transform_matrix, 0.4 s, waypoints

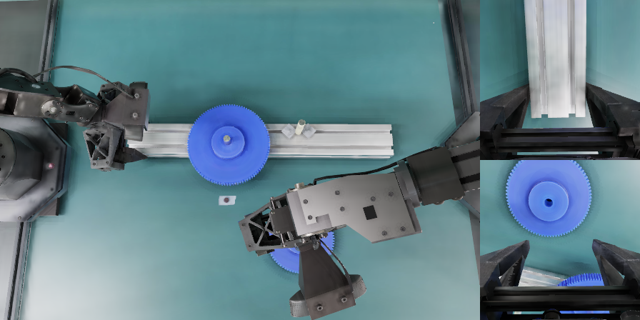R -105 -60 91, 1 0 -100, -32 95 0, 73. L 58 212 24, -1 -39 -92, -100 2 1, 60. Camera -140 -4 682, 23 4 -97, 0 -100 -4
right matrix: -0.948 -0.317 0.010 -0.105 -0.317 0.948 0.000 -0.060 -0.009 -0.003 -1.000 0.091; gripper: 0.073
left matrix: -0.012 -1.000 -0.015 0.058 -0.921 0.017 -0.390 0.212 0.390 0.009 -0.921 0.024; gripper: 0.060

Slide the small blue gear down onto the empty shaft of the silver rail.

right matrix: -0.947 -0.320 0.008 -0.130 -0.320 0.947 -0.006 -0.083 -0.005 -0.008 -1.000 0.077
left matrix: -0.013 -1.000 -0.016 0.058 -0.921 0.018 -0.390 0.212 0.390 0.009 -0.921 0.024; gripper: 0.020
